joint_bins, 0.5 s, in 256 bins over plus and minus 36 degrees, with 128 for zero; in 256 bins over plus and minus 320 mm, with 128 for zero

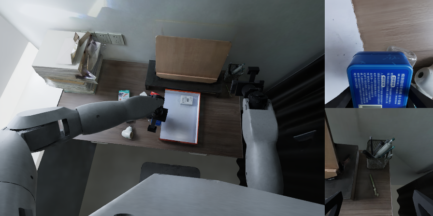R joints 6 -8 -1 97 0 -39 -1, 595 -297 234, 79 -10 -61, -1 -99 15, 89. L joints 36 38 -84 -86 -66 -36 54, 418 123 69, -1 0 -100, 15 99 0, 56. Torso joints -61. Base. Head 5 69. Camera 155 64 945, 35 4 -94, 10 -99 -1

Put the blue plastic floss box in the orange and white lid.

128 128 128 128 128 128 128 253 150 79 130 199 145 124 123 40 128 128 128 128 128 128
